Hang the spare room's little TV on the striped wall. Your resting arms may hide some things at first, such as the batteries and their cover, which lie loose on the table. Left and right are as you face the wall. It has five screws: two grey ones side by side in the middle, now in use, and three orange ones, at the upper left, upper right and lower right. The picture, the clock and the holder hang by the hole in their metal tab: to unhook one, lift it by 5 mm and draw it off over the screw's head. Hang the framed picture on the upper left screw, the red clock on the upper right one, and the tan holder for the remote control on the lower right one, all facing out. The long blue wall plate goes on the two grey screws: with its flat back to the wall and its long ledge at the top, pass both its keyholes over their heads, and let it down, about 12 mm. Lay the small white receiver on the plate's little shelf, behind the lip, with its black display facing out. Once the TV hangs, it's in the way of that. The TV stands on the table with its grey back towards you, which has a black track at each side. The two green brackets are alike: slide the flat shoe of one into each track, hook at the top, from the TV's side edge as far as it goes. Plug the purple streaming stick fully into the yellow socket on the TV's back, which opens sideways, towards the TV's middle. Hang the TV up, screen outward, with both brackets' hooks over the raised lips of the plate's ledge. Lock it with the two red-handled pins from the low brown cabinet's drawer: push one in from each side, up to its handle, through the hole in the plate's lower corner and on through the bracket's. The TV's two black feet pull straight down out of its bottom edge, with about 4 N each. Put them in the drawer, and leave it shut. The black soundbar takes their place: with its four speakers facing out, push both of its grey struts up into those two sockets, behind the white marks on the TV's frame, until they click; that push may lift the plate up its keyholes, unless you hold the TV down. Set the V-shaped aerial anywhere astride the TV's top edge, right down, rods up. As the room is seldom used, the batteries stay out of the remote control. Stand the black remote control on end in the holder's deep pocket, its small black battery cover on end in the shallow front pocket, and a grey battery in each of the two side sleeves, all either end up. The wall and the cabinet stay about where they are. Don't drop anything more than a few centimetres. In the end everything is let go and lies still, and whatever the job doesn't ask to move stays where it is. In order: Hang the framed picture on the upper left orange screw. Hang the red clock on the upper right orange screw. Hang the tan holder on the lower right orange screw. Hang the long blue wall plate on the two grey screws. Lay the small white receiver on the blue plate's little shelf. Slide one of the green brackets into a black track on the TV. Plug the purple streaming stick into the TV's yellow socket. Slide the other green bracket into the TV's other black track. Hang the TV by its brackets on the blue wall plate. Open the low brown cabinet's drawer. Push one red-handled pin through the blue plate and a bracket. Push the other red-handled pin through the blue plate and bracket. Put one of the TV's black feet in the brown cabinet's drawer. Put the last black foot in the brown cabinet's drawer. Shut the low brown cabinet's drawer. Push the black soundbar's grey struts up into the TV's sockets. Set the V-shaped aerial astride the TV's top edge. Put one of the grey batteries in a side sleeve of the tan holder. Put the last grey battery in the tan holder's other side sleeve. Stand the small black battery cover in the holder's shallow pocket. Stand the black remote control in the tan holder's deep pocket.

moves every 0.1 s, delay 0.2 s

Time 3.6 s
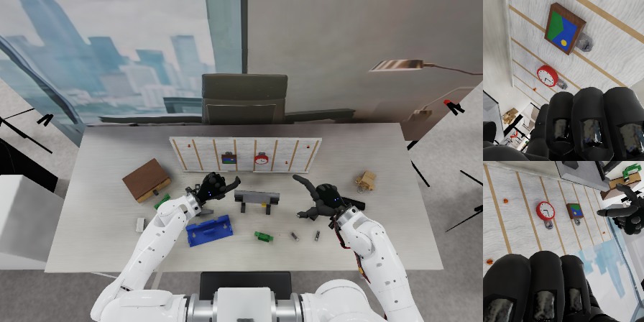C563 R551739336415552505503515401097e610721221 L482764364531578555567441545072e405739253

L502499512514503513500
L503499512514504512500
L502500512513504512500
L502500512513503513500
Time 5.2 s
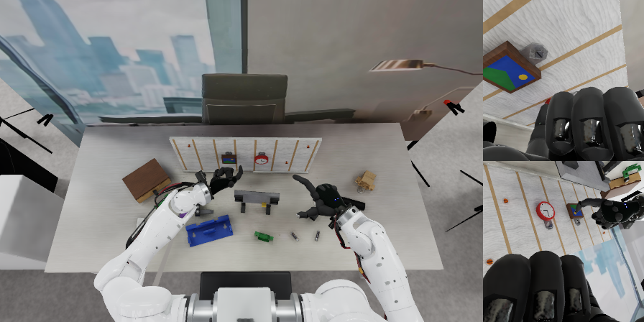C563 R551739336415552505503515401097e610721221 L485764382503531595599486501072e406734271

L500500504505501505500
L501500504504501504500
L501500506507502506500e495486515
L501499505504501504500e495487513
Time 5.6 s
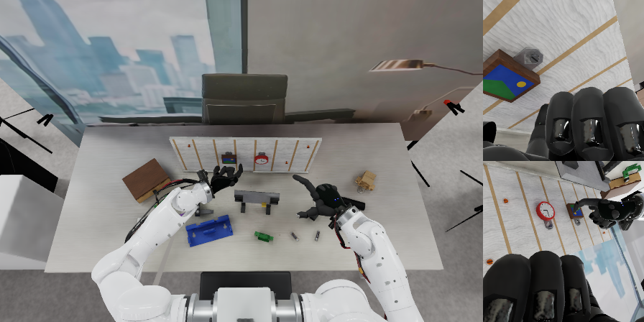C563 R551739336415552505503515401097e610721221 L485764384503522598600497498072e404731275

L499501502501501503500
hold
hold
hold
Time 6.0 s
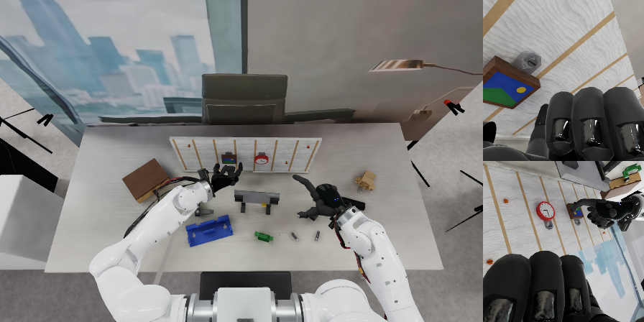C563 R551739336415552505503515401097e610721221 L486764385503518598600500497072e404728278

hold
L499503505
L498505508501499500500
L499505509
L501504505e499490512
L501503505e498487514
L500504505
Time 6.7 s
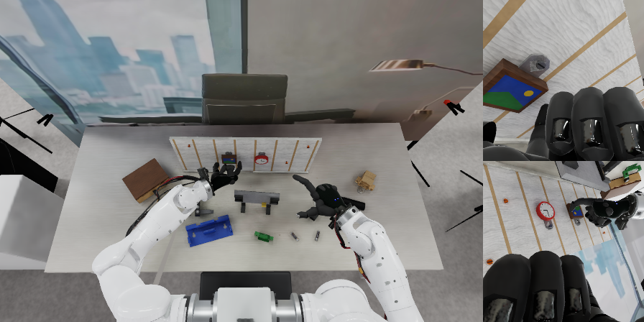C563 R551739336415552505503515401097e610721221 L485766388502518598600499498072e405728280

L499504506
L501504506
L502503505e502493509
L502502502e500493508
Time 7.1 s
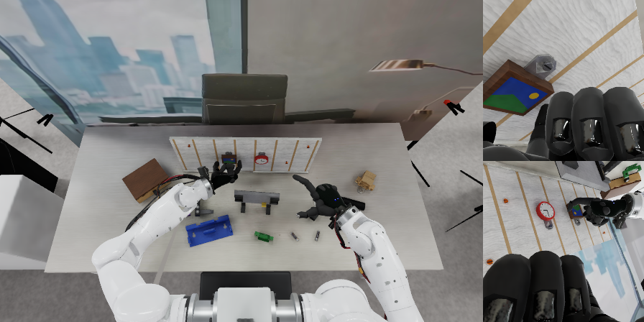C563 R551739336415552505503515401097e610721221 L485767390502517598600500498072e405725283

hold
hold
hold
hold
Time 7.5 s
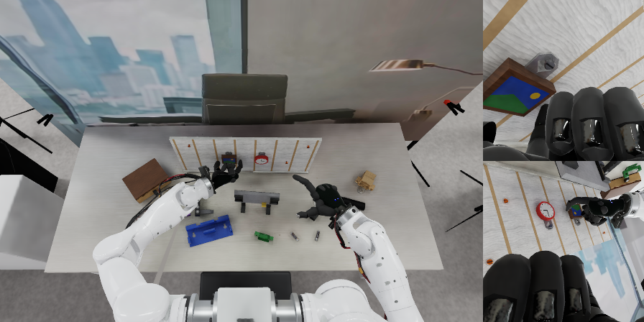C563 R551739336415552505503515401097e610721221 L486768391503518598600500497072e405724285

L499500500500500500460
L499500500500500500460
L499499501500499500460
L499499501500499500460
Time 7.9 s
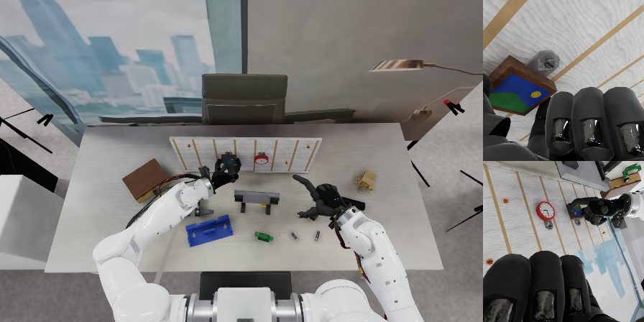C563 R551739336415552505503515401097e610721221 L485768390503518598600500497056e405724285

L499499501500500500460
hold
hold
hold
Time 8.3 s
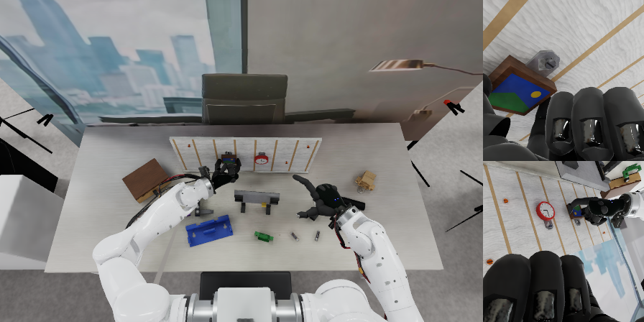C563 R551739336415552505503515401097e610721221 L485768390503518598600500497056e405724285

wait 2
L500498500501499500490
L501497499
L501497499
L501498499
hold
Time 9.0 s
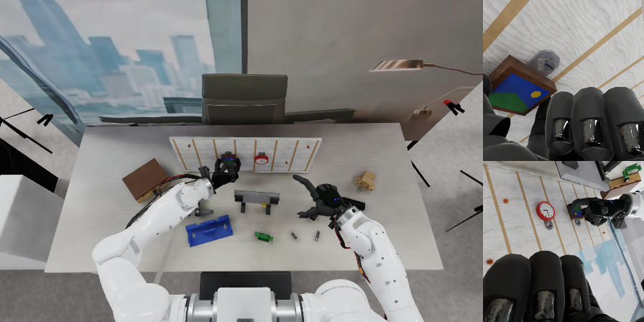C563 R551739336415552505503515401097e610721221 L485767390502517599600501498056e405724285

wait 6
L501501497
L502501495
L501502494
L500503493
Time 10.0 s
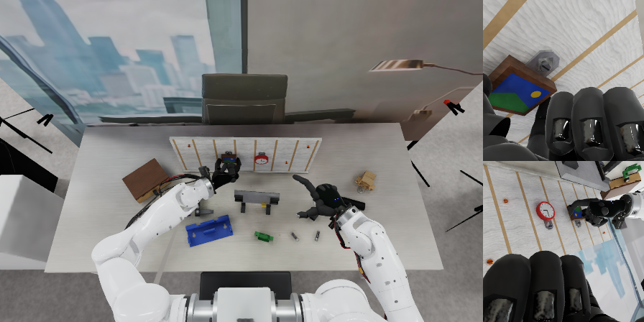C563 R551739336415552505503515401097e610721221 L486767390502517599600500498056e404724285

L500503495e496493503
L500502497e497493505
hold
hold
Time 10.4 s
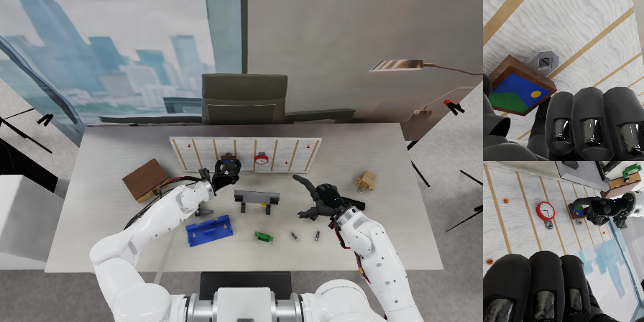C563 R551739336415552505503515401097e610721221 L485767388501517599600500499056e403723285

L501502499
L501502499
hold
hold
hold
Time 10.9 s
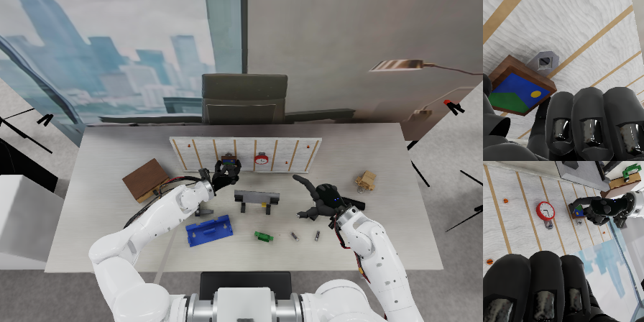C563 R551739336415552505503515401097e610721221 L486767388502517599600500498056e403722285

L500500489501500499490
L499500479
L491500479
L484497486500500500490
L473492495e482483494
L467488500e481479494
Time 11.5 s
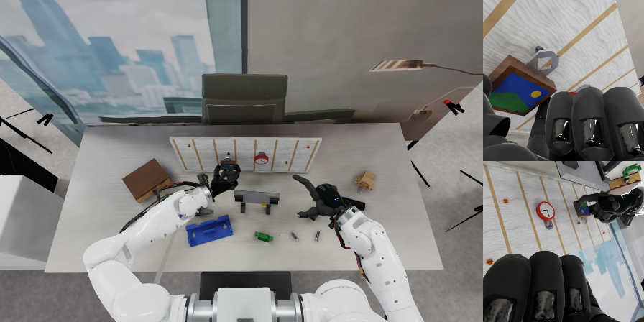C563 R551739336415552505503515401097e610721221 L483766381502516599600499498056e398720281

L472489502
L473489502
L470487501
L463485504
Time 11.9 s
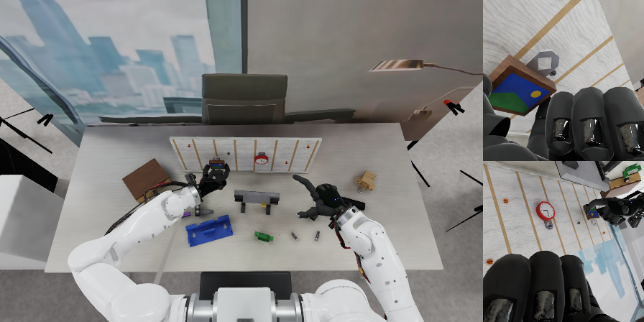C563 R551739336415552505503515401097e610721221 L473763381502516599600499498056e392715279

L476489503
L476490503
L473488502
L470487503
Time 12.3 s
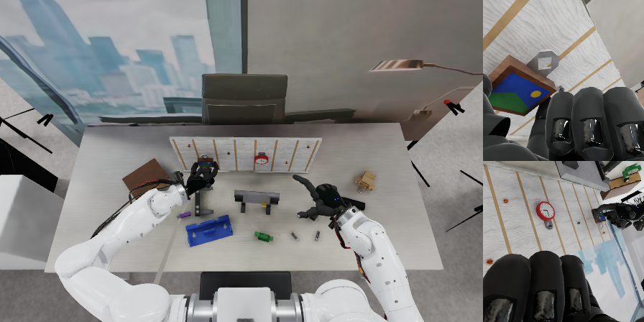C563 R551739336415552505503515401097e610721221 L462758382502516599600499498056e388710275

L480491502
L485494504
L486494506
L486493507
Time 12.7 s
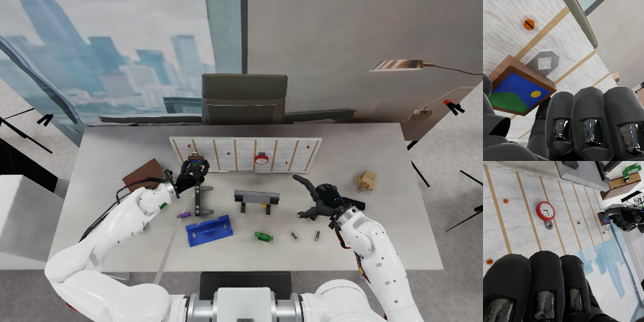C563 R551739336415552505503515401097e610721221 L453755382502516599600499498055e385706273

L489494506
L493497503
L496498504
L497498507
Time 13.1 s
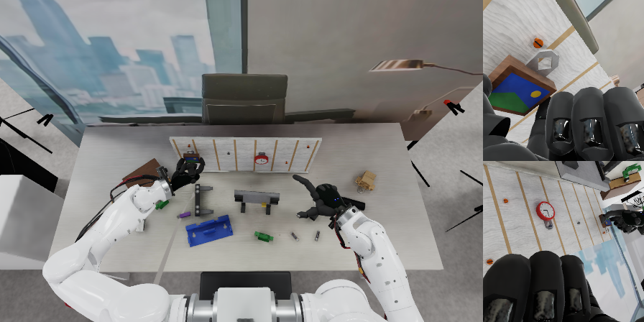C563 R551739336415552505503515401097e610721221 L449753384502516599600499498055e385706273

L498497509
L499497508
L500498508
L500498505
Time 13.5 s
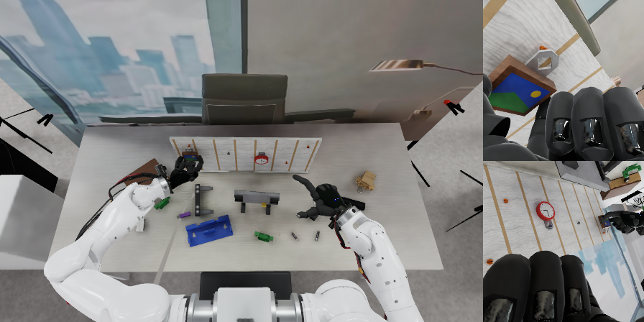C563 R551739336415552505503515401097e610721221 L448753387502516599600499498055e385706274

L500498502
hold
hold
L500498503501501500490
